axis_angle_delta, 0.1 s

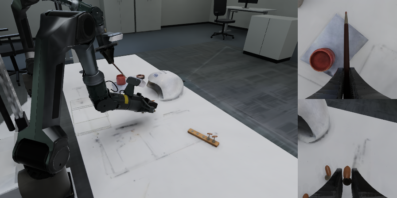R 380 -103 60, 91 9 -41, 17 -97 15, 10. L 334 233 149, 15 -26 -95, -89 -46 -1, 6. Camera 58 -661 458, 42 76 -50, 88 -48 0

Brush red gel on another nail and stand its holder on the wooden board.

right position: 0.4 -2.1 -0.4; rotation: 0.16 0.09 -0.98 6.7; gripper: 0.0
left position: 0.1 3.4 -0.3; rotation: -0.09 0.27 0.96 2.4; gripper: 0.0
